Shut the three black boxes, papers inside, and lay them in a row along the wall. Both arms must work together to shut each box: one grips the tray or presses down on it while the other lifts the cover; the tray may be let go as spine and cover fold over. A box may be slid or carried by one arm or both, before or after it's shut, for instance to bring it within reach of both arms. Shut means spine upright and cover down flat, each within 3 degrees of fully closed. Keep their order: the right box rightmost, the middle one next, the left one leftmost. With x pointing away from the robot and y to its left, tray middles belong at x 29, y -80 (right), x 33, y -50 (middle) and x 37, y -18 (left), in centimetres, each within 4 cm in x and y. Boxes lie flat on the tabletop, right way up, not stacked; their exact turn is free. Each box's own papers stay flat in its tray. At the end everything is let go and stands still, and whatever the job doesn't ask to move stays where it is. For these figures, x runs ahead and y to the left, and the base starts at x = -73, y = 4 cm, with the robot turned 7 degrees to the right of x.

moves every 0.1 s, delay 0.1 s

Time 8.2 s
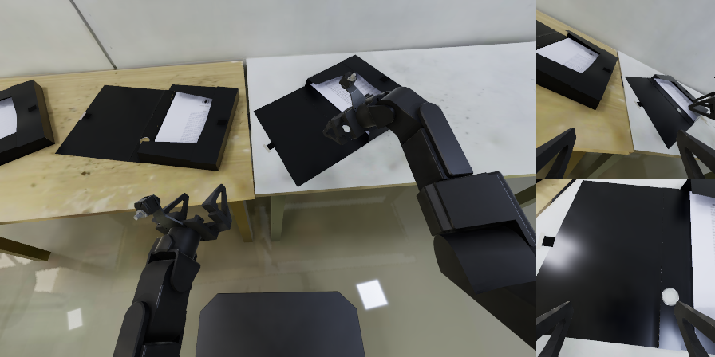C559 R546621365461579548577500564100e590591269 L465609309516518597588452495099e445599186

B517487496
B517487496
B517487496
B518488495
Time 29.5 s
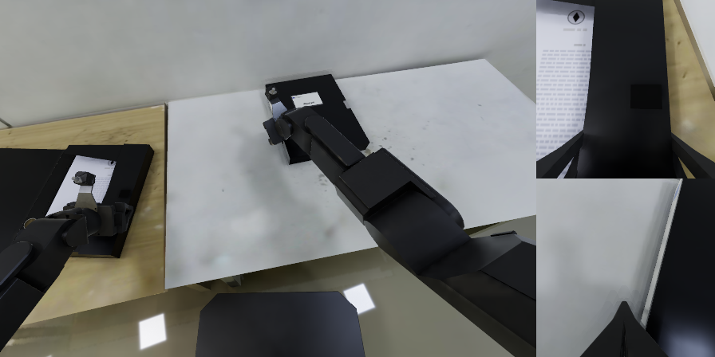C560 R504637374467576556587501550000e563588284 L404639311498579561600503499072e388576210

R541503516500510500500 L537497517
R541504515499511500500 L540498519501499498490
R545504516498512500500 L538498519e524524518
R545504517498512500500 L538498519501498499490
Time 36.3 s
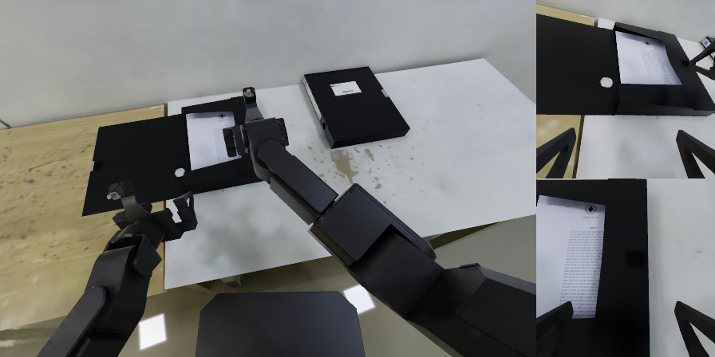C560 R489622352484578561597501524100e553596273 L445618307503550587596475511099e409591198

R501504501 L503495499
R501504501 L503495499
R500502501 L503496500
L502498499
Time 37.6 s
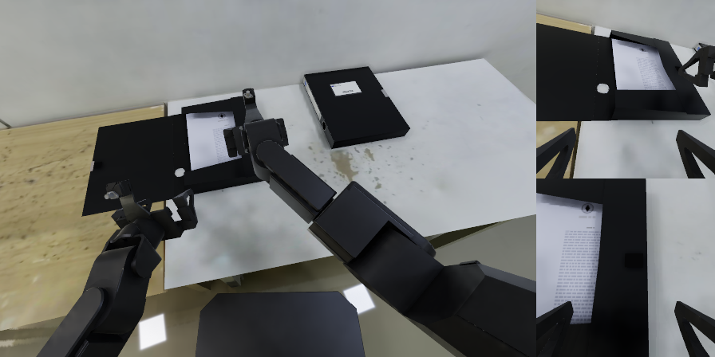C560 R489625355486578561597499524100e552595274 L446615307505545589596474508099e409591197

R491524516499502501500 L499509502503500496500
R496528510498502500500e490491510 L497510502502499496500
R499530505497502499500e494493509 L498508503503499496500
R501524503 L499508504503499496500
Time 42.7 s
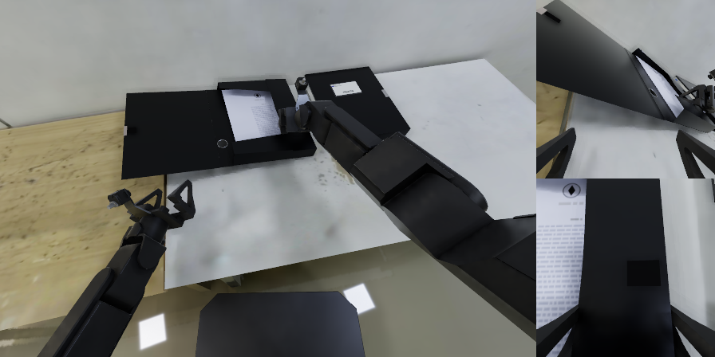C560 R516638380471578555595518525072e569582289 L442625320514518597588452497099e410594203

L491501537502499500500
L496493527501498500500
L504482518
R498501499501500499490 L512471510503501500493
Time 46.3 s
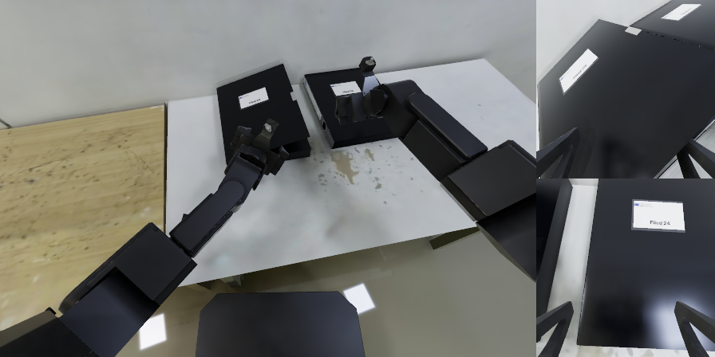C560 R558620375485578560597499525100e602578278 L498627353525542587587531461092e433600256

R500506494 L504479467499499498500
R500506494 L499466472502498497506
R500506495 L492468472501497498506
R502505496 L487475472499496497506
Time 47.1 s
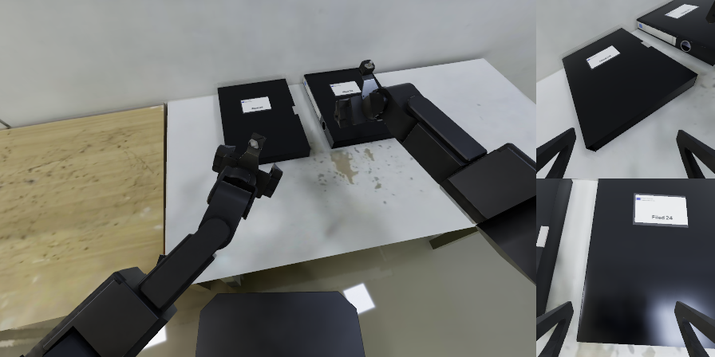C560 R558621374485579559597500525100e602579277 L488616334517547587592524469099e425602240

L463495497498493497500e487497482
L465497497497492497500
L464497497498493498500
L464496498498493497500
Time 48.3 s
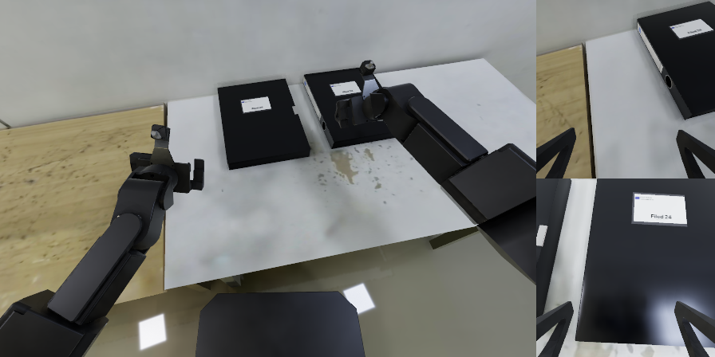C560 R558621374485579559597499525100e602578277 L444616332497557582599512496099e407594227

L463498498498493498500
L462499498497493499500
L462500498497492499500
L462502497497492499500e493495491
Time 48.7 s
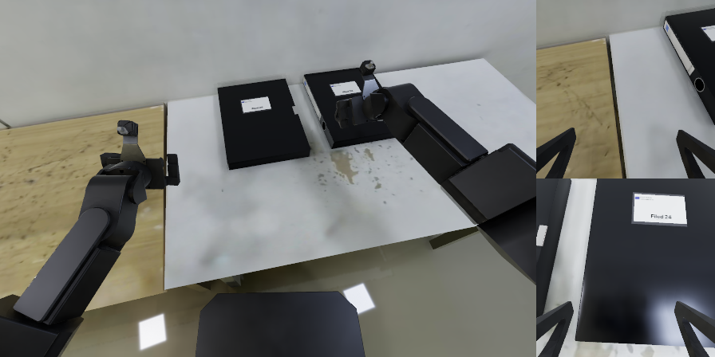C560 R558621374485579559597499525100e602578277 L430614332491560580600509505099e402591224

L462504496496493498500
L461503497496493498500
L459501498496492500500
L461502498497492499500
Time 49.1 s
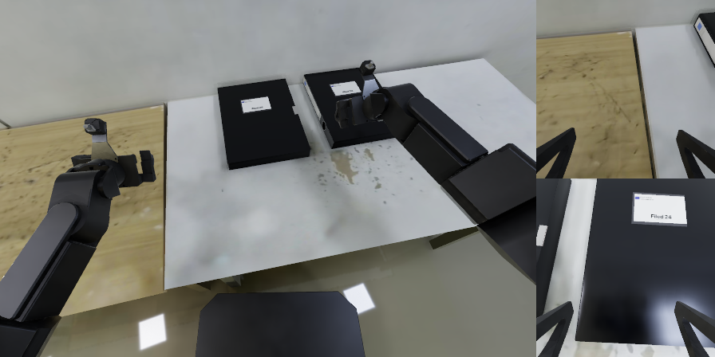C560 R558621374485579559597499525100e602578277 L415615331485564576599506514099e398588222

L462503498497493498500
L460504497496492498500
L459503497496492499500
L462505498497493499500
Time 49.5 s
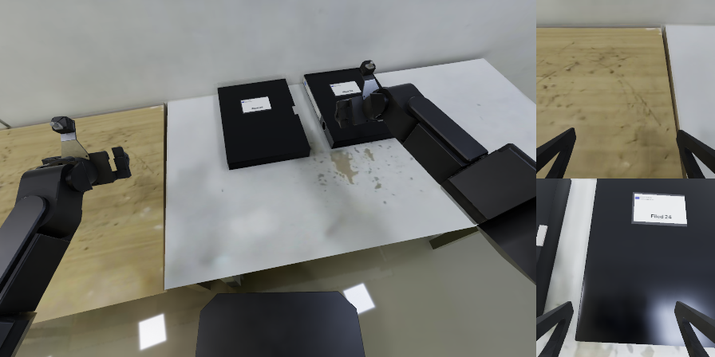C560 R558621374485579559597499525100e602578277 L401615330480567571597503524099e394584221

L461505498497493499500
L461506498496492498500
L460506498496492499500e497497502
L460504501497493499500e497497504
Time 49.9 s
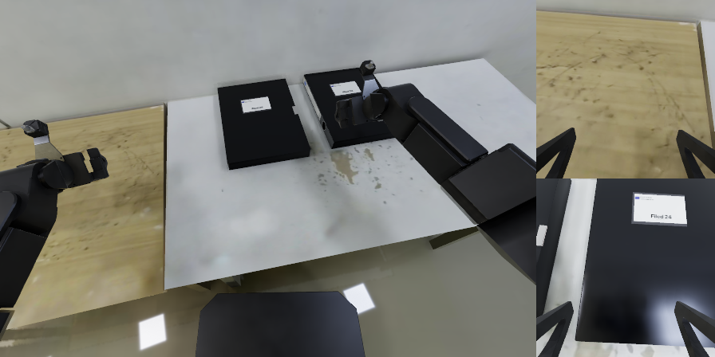C560 R558621374485579559597499525100e602578277 L386618329476572565595502532099e391581221

L461505500498492498500
L461506499497492498500
L461506499497492498500
L463505500497493499500
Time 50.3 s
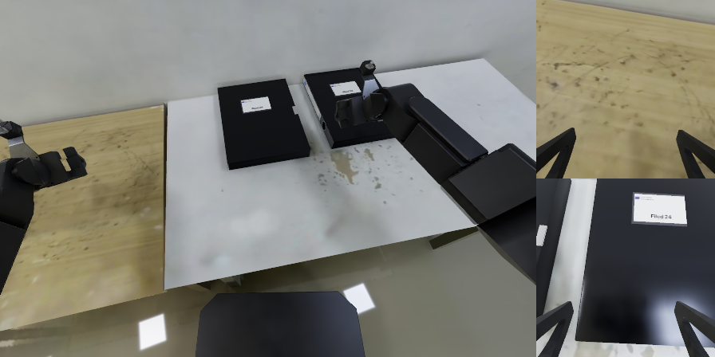C560 R558621374485579559597499525100e602578277 L372620329472575560591501541099e390580223

L469504500497494499500
L476504499498495498500
L486502500499497499500
L487502499499498500500
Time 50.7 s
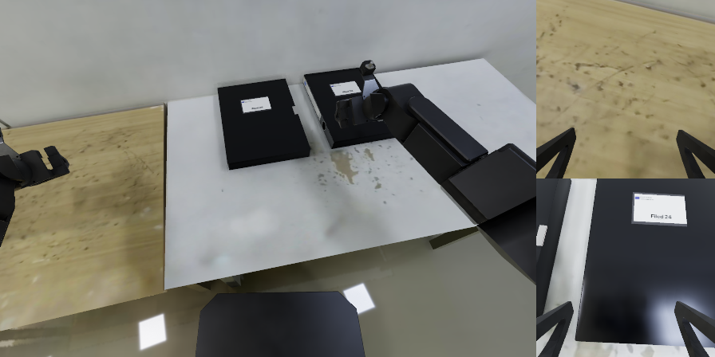C560 R558621374485579559597499525100e602578277 L361622328470577556588500547099e388578225

L489501501499498500500
L487501500
L490500501500498499500
L491501500
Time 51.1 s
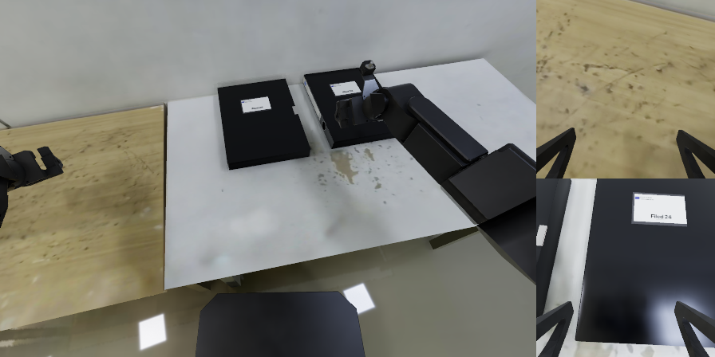C560 R558621374485579559597499525100e602578277 L357622328469578554587501549099e387577226

L492500501500498499500
L491500501
L491499501499498500500
L494499500
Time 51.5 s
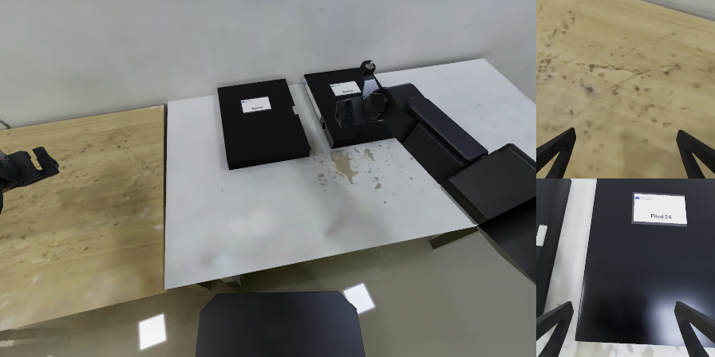C560 R558621374485579559597499525100e602578277 L354623328469579553586500551099e387576227

L498498501
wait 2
B501505501
B501510503
B502515503
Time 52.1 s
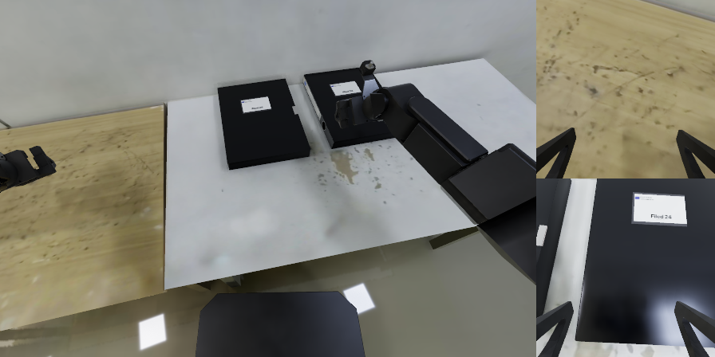C560 R558621374485579559597499525100e602578277 L353623328468579552586500552099e386576228

B502519504
B502521505
B502521505
B501521505
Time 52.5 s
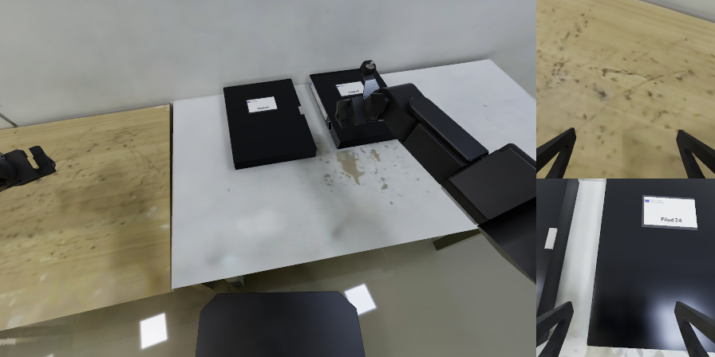C560 R557621374485579559597499526100e602578277 L351622327468579552585500553099e386575227

B501521505
B501521504
B501521504
B502521504
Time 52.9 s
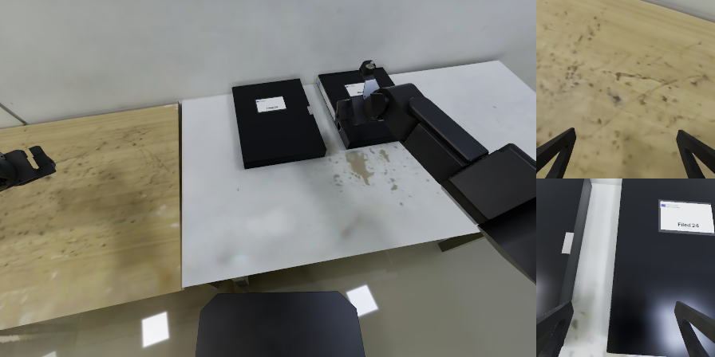C560 R556624372485579559597499526100e601581276 L351625325468579552585500552099e385578225

B502521505
B502521505
B502521505
B501521504
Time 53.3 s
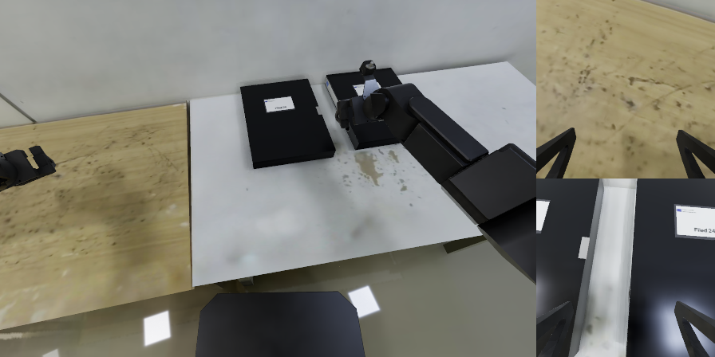C560 R555624377485579559597499525100e599581280 L350625331468579552585500552099e384578231

B501521504
B501521504
B501521505
B502521505
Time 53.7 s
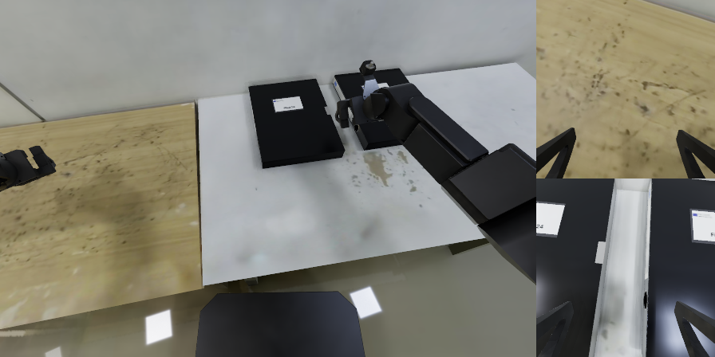C560 R558624373485579559597499525100e603581276 L353625326468579552585500552099e387578226

B502521505
B502521505
B502521504
B501521504
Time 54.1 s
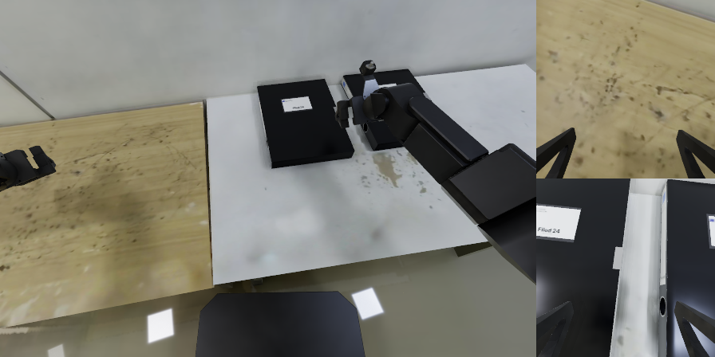C559 R558620372486579559597499525100e601577274 L352621327468579552586500552099e385574227

B501521504
B501521504
B502521505
B502521505
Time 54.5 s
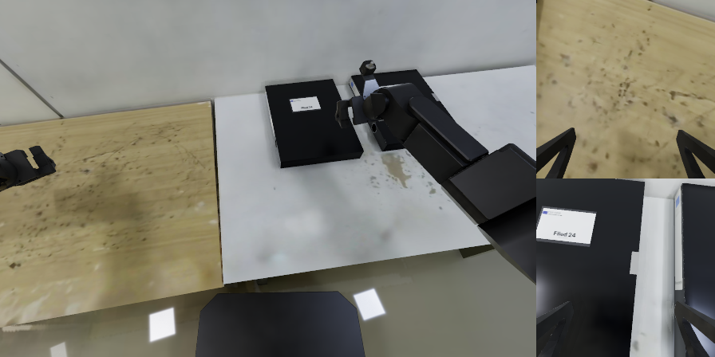C560 R560618375485579559597499525100e605575278 L355619328468579552585500552099e389572228

B502520505
B502520504
B501520504
B501521505
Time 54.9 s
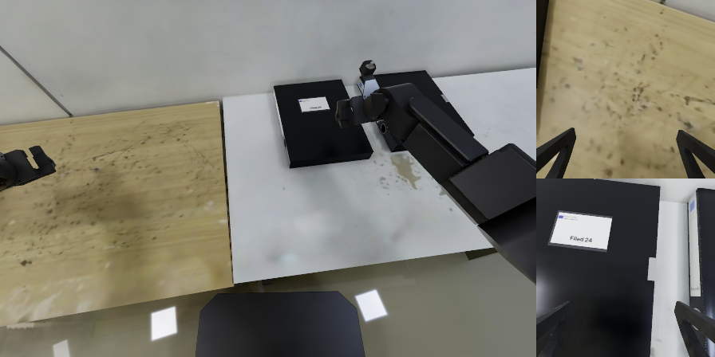C559 R557617377485579559597499525100e601574281 L352618331468579552585500552099e386571231

B501521505
B502521505
B502521504
B502521504
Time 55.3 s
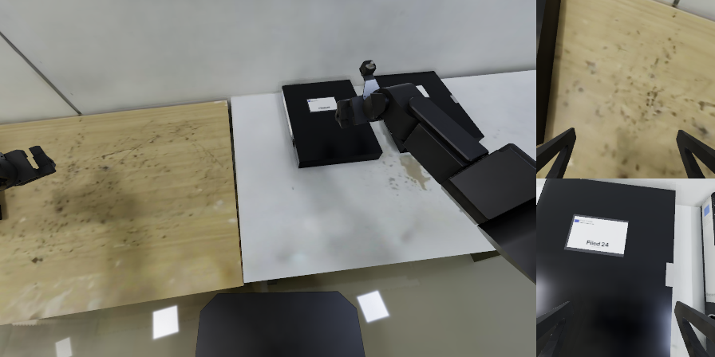C560 R559625376485579559597499526100e604582279 L354626328468579552585500552099e388579229

B502521504
B501521505
B501521505
B501521505
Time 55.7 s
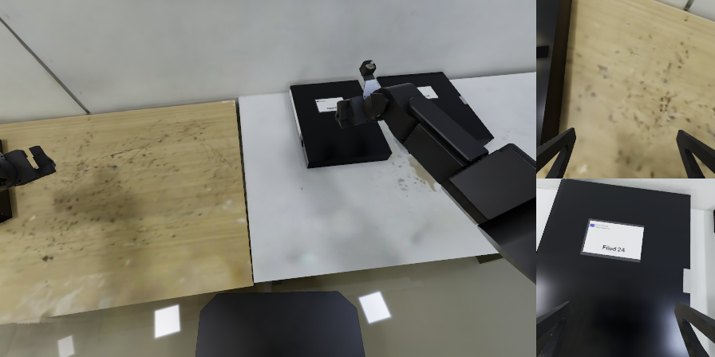C560 R558623374485579559597499525100e602580277 L352624327468579552585500552099e386578227

B502521504
B502521504
B502521504
B502521505
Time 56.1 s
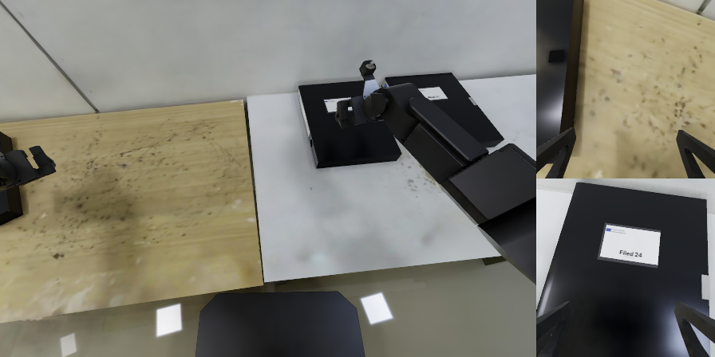C559 R553624377484579559596499527100e599580281 L348625327467579552584500554099e384578228

B501521505
B501521505
B501521505
B502521504
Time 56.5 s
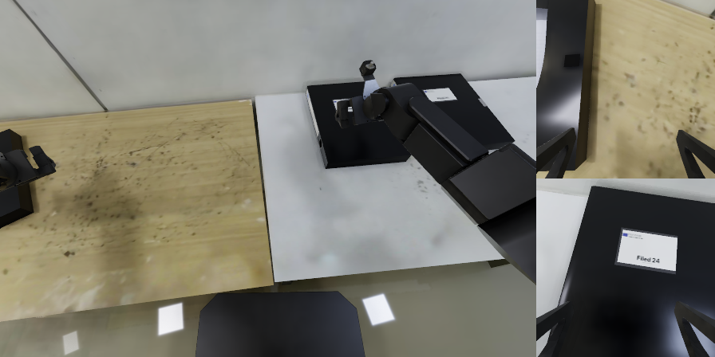C561 R558625376485579559597499525100e602582279 L352626330468579552586500552099e386579231

B502520504
B502520504
B502520504
B502521505
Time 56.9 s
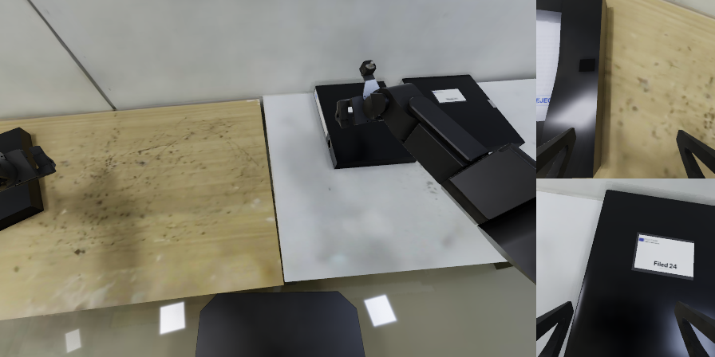C560 R559622373486579560597499524100e602579276 L353623329468579553586500551099e386576229

B502521505
B502521505
B501521504
B501521504
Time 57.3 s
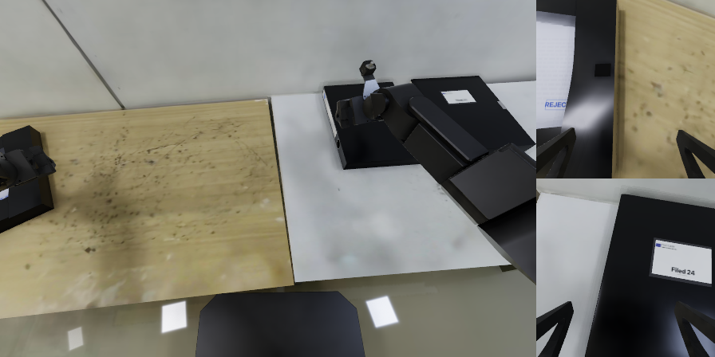C559 R560620375486579560597499524100e603577277 L354621331468579553586500551099e386574231

B501521505
B502521505
B502521505
B502521504
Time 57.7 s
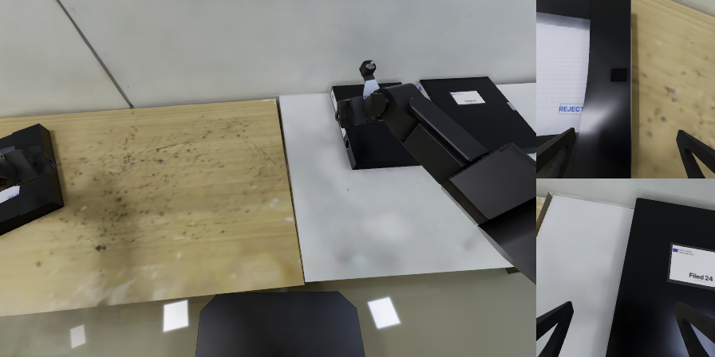C560 R563626371485579559597499525100e607583274 L357627324468579552585500552099e392581225

B502521504
B502516503
B501511502
B501506501
